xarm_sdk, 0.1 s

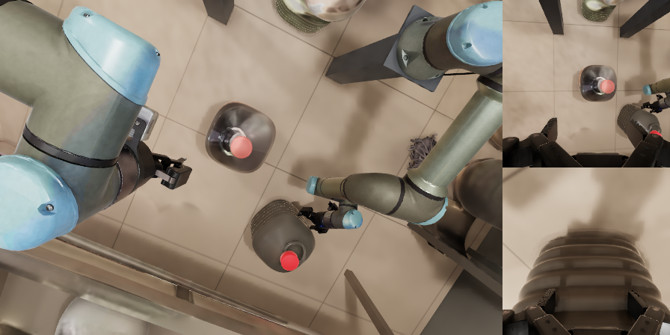R -702 -451 162, -52 24 -82, -42 -91 -1, 88. L -461 170 988, 0 -12 -99, 0 -99 12, 87. Camera -314 85 1531, -18 -14 -97, 43 -90 5
right.set_servo_cartesian([-702.4, -450.6, 161.7, -179.6, 34.8, -24.7])
right.set_gripper_position(850)
left.set_servo_cartesian([-460.6, 169.7, 988.2, 173.3, 0.2, 0.0])
left.set_gripper_position(844)

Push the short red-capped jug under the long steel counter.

right.set_servo_cartesian([-713.2, -449.1, 171.6, -180.0, 35.4, -25.1])
left.set_servo_cartesian([-460.5, 169.9, 988.0, 173.3, 0.1, 0.0])
left.set_gripper_position(845)
